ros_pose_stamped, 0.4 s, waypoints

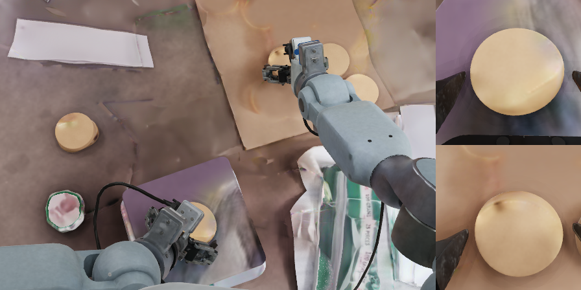R 678 -79 21, 61 19 -77, 29 -96 0, 101. L 260 88 131, 41 -23 -88, -48 -88 1, 101. Camera 99 24 1192, 29 3 -96, 10 -99 0
right_pose: {position: {x: 0.6780, y: -0.0789, z: 0.0210}, orientation: {x: -0.930, y: -0.136, z: -0.338, w: 0.051}}
right_gripper: {position: 0.1011}
left_pose: {position: {x: 0.2599, y: 0.0877, z: 0.1314}, orientation: {x: 0.940, y: -0.241, z: 0.233, w: 0.063}}
left_gripper: {position: 0.1013}

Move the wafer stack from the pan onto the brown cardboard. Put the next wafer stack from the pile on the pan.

right_pose: {position: {x: 0.6624, y: -0.0736, z: 0.0504}, orientation: {x: -0.929, y: -0.147, z: -0.337, w: 0.054}}
left_pose: {position: {x: 0.2682, y: 0.1038, z: 0.1547}, orientation: {x: 0.940, y: -0.241, z: 0.233, w: 0.064}}
left_gripper: {position: 0.1014}
